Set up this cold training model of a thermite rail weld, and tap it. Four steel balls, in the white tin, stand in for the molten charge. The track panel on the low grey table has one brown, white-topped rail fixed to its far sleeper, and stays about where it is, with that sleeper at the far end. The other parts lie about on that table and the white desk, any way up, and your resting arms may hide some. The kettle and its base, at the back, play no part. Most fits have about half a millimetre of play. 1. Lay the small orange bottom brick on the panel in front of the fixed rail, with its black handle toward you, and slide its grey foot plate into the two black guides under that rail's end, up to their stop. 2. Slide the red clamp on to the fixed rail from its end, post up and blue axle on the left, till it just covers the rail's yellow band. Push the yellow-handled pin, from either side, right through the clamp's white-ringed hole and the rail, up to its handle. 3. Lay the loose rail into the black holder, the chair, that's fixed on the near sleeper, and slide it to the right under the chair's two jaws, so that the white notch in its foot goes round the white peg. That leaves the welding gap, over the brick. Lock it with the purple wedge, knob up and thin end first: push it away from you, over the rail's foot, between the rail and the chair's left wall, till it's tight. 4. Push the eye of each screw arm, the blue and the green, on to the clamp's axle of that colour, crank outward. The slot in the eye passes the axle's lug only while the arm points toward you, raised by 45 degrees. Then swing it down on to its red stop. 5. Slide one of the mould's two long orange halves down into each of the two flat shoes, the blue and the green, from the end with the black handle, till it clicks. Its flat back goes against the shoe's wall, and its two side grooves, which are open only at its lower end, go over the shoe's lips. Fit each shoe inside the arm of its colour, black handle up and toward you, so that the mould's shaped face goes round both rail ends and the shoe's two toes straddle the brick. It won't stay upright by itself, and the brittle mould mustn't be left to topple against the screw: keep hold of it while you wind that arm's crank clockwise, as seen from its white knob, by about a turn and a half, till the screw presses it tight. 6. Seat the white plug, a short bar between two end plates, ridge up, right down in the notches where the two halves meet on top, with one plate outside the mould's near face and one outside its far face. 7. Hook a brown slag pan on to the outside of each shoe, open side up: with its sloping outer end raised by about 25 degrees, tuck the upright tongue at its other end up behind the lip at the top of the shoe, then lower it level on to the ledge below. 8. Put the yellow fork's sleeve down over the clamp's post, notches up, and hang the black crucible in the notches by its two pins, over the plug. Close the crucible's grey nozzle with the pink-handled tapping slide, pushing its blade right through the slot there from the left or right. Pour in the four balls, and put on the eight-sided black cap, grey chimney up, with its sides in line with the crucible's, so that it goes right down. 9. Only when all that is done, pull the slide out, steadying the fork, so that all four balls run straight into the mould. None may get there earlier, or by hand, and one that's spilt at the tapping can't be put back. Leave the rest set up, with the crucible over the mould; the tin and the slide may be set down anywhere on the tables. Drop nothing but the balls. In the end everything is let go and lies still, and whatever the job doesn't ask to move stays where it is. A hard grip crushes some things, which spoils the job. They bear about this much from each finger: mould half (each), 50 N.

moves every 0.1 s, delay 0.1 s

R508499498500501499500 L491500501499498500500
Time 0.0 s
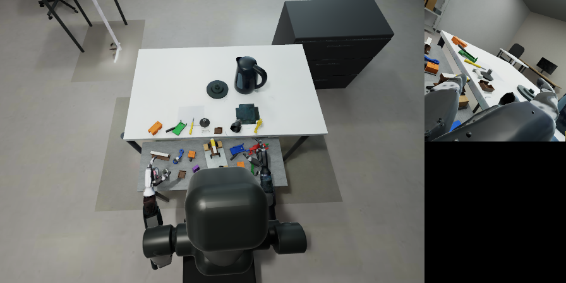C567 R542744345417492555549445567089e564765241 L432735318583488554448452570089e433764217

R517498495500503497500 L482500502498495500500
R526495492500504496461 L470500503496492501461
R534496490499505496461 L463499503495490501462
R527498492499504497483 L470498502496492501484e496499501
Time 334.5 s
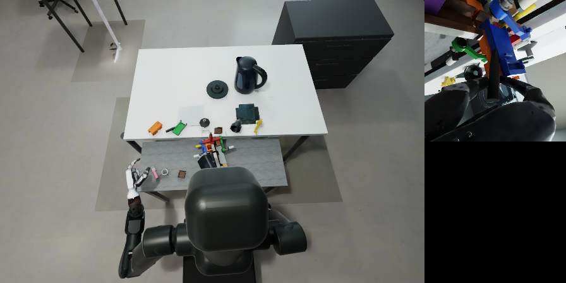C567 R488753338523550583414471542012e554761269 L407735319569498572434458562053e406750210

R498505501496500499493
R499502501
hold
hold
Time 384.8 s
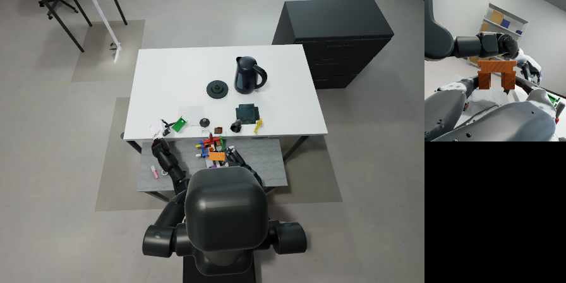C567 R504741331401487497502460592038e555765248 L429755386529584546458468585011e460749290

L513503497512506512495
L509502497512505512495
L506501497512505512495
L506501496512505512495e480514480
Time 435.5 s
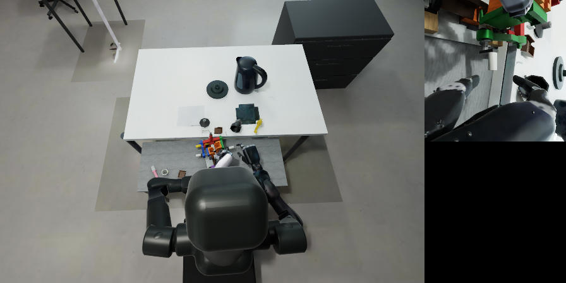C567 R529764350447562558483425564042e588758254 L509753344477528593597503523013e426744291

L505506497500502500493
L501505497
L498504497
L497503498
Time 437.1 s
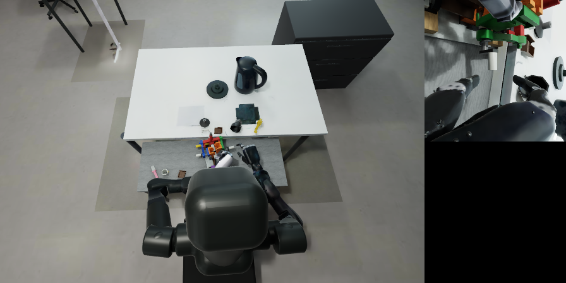C567 R529764350447562558483425564042e588758254 L509756344477527593597504522013e426745290

L501504498
L502503498
L502503498
L501503498
L501503498
L501503498
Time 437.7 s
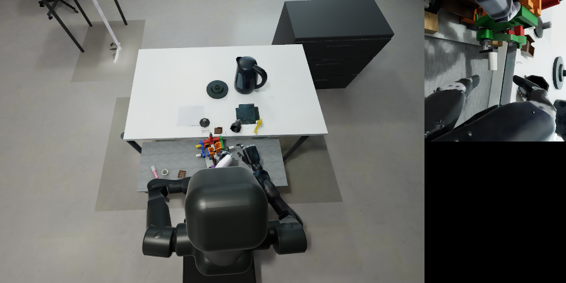C567 R529764350447562558483425564042e588758254 L509757344478527594597503522013e426745290

L501503499
L500502499
hold
hold
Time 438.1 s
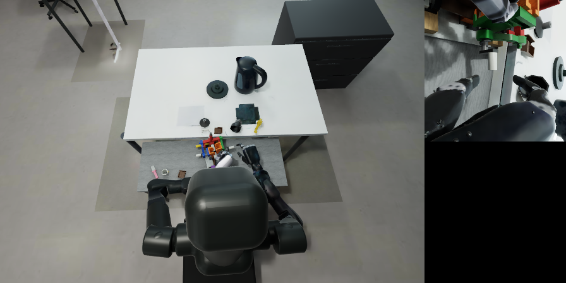C567 R529764350447562558483425564042e588758254 L509757343478528594598503522013e426746290

hold
hold
L501505500
L502510499
L501513499
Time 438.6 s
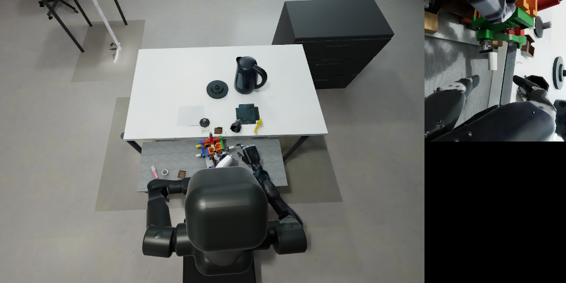C567 R529764350447562558483425564042e588758254 L509758343478528594598503522013e426746289

L501512499
L500509500
L500507500
L500507500
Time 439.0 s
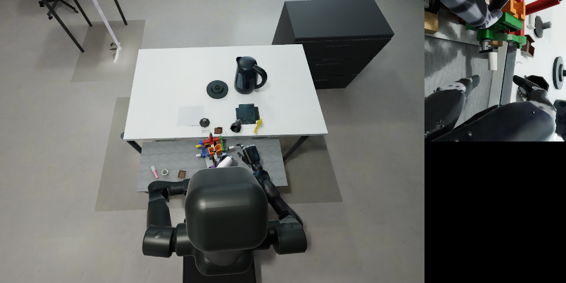C567 R529764350447562558483425564042e588758254 L509763343478528593597504522013e427747288

L501507500
L500506500
L500505500
L500502500
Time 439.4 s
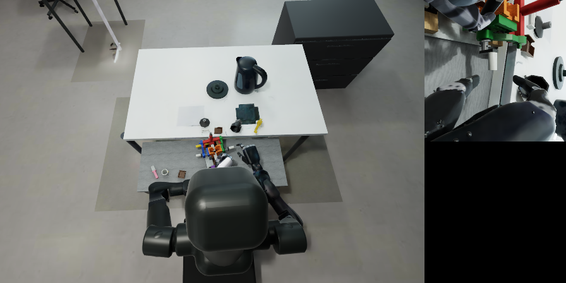C567 R529764350447562558483425564042e588758254 L509765343477528593597504522013e427748287

hold
L502498500
L502498500
L502498500
L502498500
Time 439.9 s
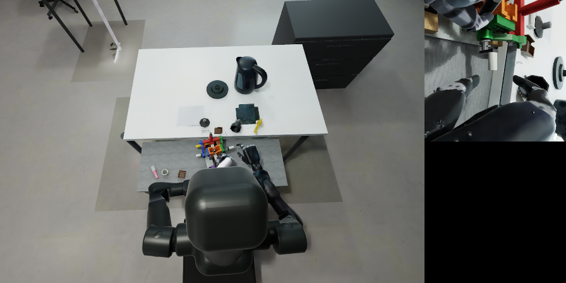C567 R529764350447562558483425564042e588758254 L509766343477528593597504523013e427749286

hold
hold
hold
hold
L498499499500503499493
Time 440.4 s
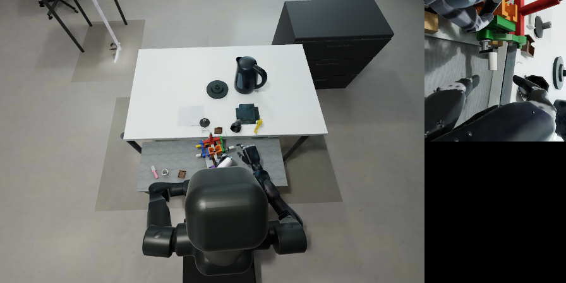C567 R529764350447562558483425564042e588758254 L509766343477528593597504522013e427749286

L497498497499506499493
L494500497499504500493
L493499499
L494499502
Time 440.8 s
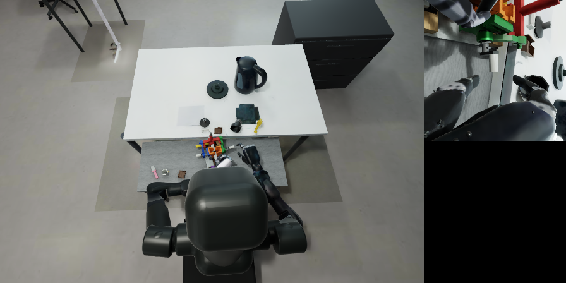C567 R529764350447562558483425564042e588758254 L509766342483529594598503517013e424748286

L494498504501499500493
L495499505
L496499505
L496500503
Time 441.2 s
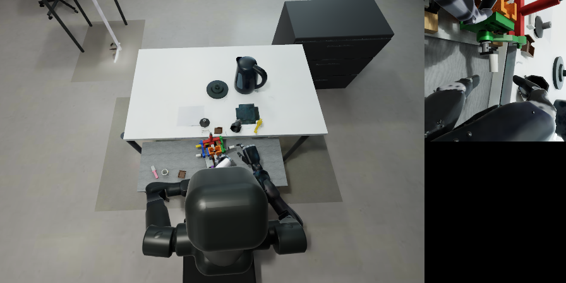C567 R529764350447562558483425564042e588758254 L508765342483529594598502517013e424748286

L496500502500498501493
L497500501500496501493
L497500499500495501493
L498500498500497500493
hold
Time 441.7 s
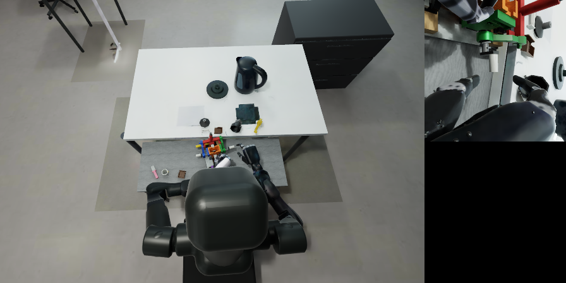C567 R529764350447562558483425564042e588758254 L507766342479528594598503521013e424748286

hold
hold
R497503503501502497500
R495505506502504494500
R492504506502505495500
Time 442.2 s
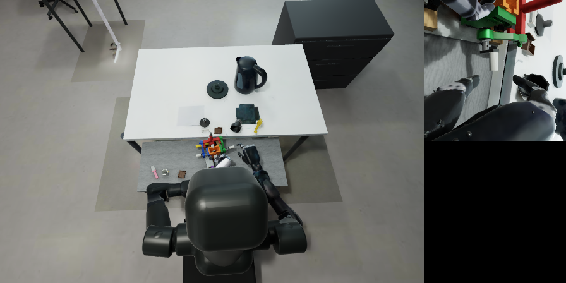C567 R529765351450563559481425564042e587759254 L507766342478528594598503522013e424748286

R490503505501504496500e479508499
R491503505500504497500e476508498
R492504504500504498500
R492504503500504497500
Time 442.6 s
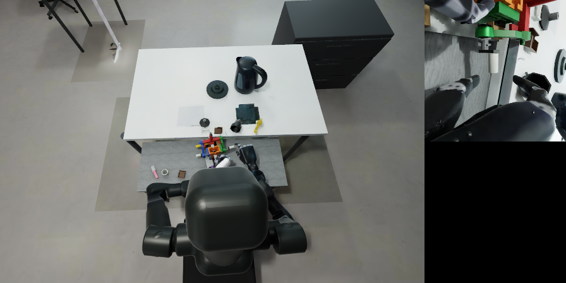C567 R527767352458565563480425563042e581761254 L507766342478528593598503522013e424748286

R494504503499504497500
R495501502e483505496
R497499501e487504496
hold
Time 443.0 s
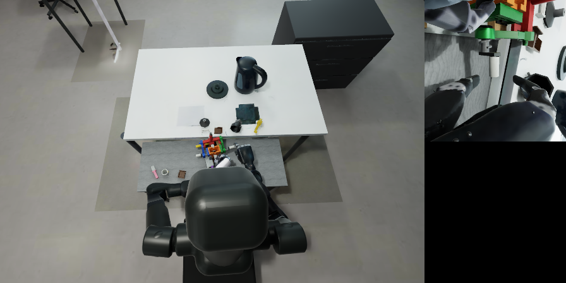C567 R525768353463567565479426564042e576762253 L507766342478528593598503522013e424748286

R499501499
hold
hold
R496504504500499501500
R493506506
